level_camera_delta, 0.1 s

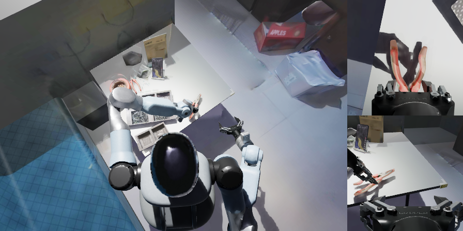R 316 1130 330, -24 56 80, 95 -4 32, 104. L 124 1253 462, 29 87 39, -80 0 60, 57. Camera 1281, -1 95 30, 100 1 0

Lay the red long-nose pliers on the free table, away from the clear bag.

L501502503501500499459
